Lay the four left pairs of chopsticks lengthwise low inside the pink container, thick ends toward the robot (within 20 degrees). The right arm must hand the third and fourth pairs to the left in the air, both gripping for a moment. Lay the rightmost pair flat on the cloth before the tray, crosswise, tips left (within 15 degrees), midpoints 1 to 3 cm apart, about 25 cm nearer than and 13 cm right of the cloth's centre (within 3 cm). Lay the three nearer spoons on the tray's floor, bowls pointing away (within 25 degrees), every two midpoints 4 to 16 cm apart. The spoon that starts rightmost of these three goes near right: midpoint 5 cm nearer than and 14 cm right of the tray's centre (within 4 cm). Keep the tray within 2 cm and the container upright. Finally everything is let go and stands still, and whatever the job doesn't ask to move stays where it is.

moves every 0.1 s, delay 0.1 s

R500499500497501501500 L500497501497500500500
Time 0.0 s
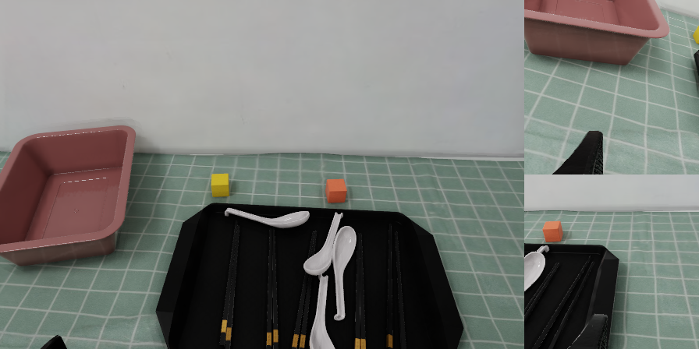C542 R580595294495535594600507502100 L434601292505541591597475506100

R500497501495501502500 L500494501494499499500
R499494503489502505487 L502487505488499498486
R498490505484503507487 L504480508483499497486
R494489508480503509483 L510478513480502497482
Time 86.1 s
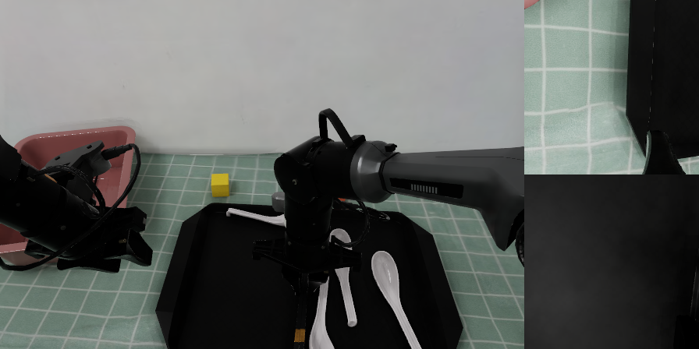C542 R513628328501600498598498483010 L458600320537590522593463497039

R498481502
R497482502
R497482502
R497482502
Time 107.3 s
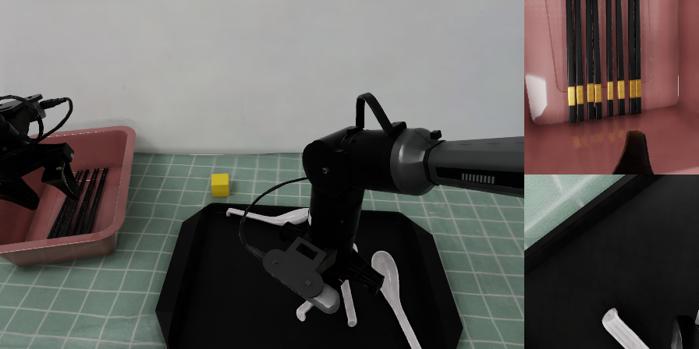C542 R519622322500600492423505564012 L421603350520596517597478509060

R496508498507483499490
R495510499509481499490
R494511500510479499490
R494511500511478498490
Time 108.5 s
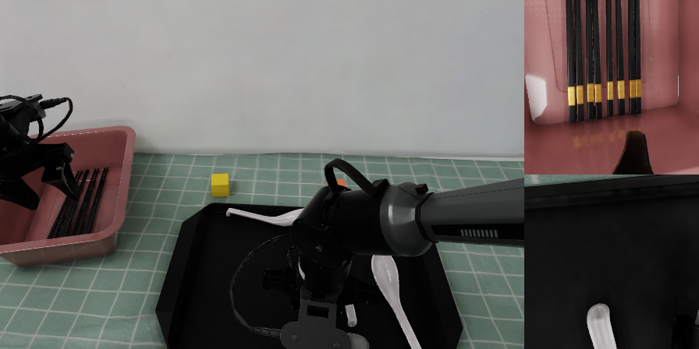C542 R517630320504599515402502518012 L421603350520596517597478509060

R498509500501496500490
R498507499
R499507499
R500507498499499500514
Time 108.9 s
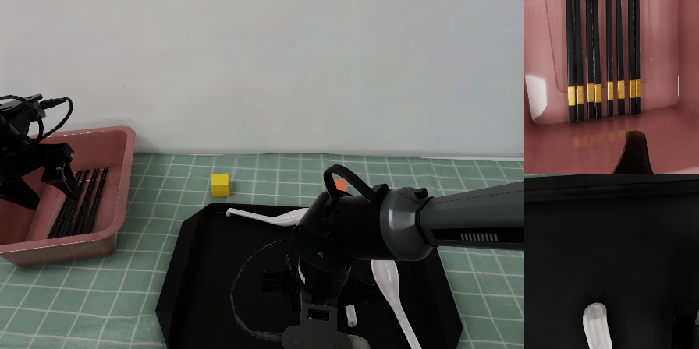C542 R517630320504598517401501516012 L421603350520596517597478509060

R500507498499499500513
R500507498499499500509
R499507498
R499506498
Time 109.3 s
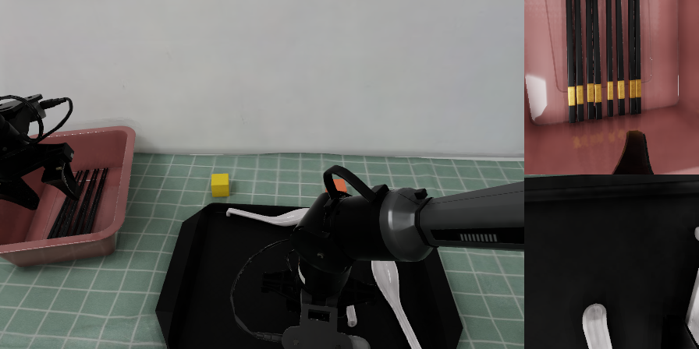C542 R517631320504598517401501515024 L421603350520596517597478509060

R500504499
R500502499
hold
hold
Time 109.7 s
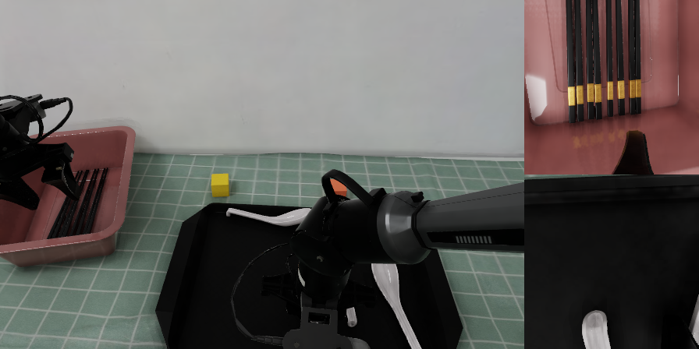C542 R517632320504599517401501514024 L421603350520596517597478509060

hold
R499493498
R499486496
R497471487500501501506
R495456479500501502506
R492448468498501504512
R492446460497501504510
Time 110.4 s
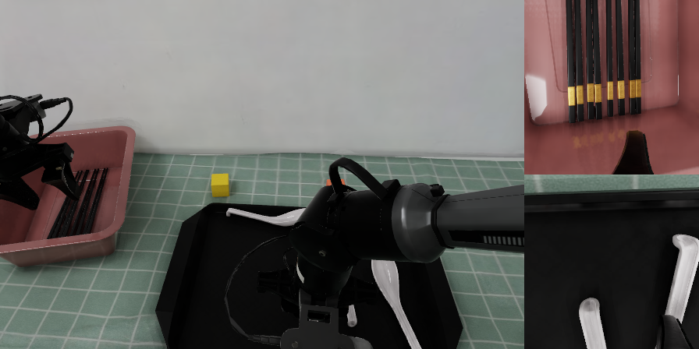C542 R515623316501598518401499513031 L421603350520596517597478509060

R491447454496501504515
R491448452496501504511
R492450454496501504513
R491451458497502505509
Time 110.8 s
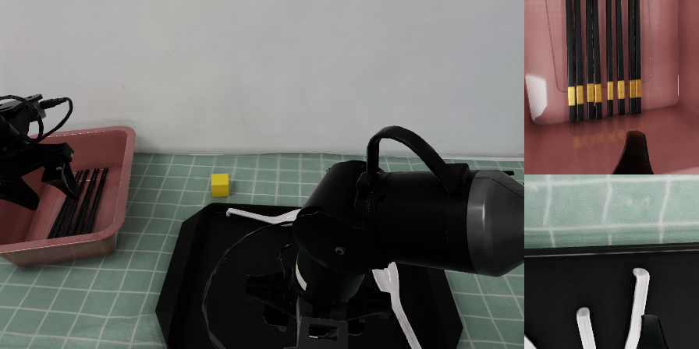C542 R511607302496599514401495512050 L421603350520596517597478509060

R492460468498502504508
R495469477498502503500
R498481487
R500488494
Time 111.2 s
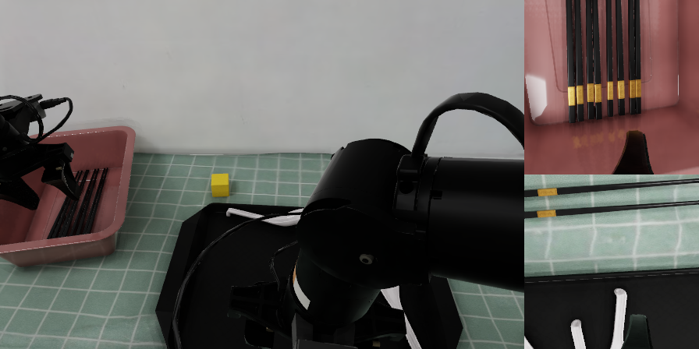C542 R508596292493599512401491511059 L421603350520596517597478509060

R500491497
R500492499
R500492499
R500492499
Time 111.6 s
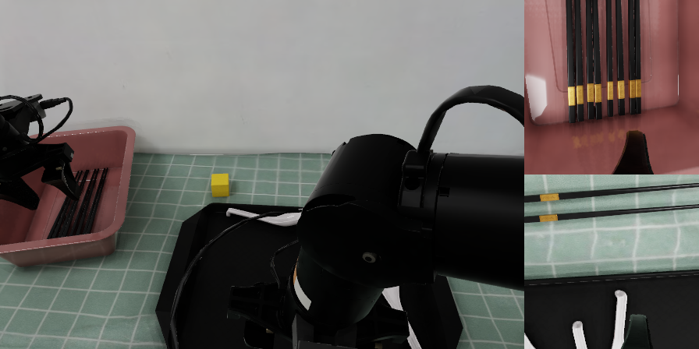C542 R508595291493599512401492512060 L421603350520596517597478509060

R501494499
R500496499
hold
hold
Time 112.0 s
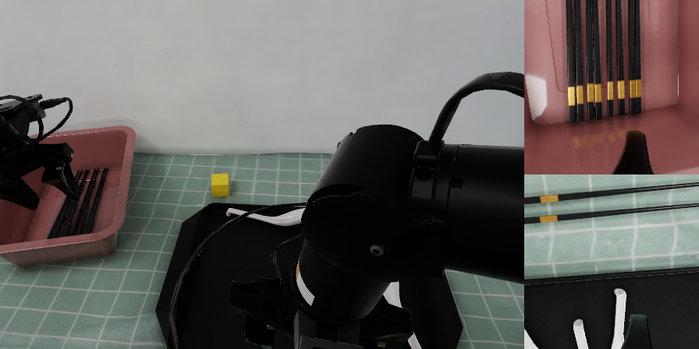C542 R508594291492599512401491513060 L421603350520596517597478509060

hold
hold
hold
hold
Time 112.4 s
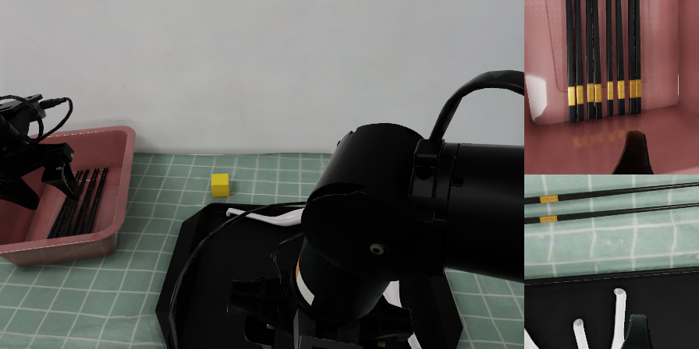C542 R508593291492599512401491513060 L421603350520596517597478509060

hold
hold
hold
hold
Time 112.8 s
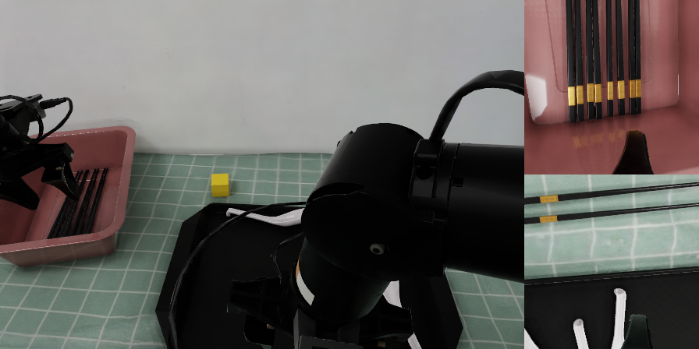C542 R508593291492599512401491513060 L421603350520596517597478509060

hold
hold
hold
hold
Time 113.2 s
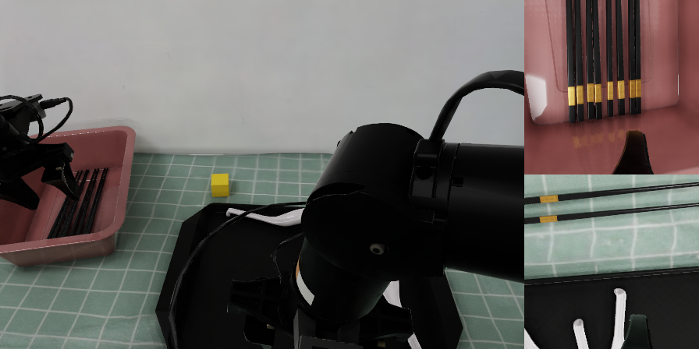C542 R508593291492599512401491513060 L421603350520596517597478509060

done
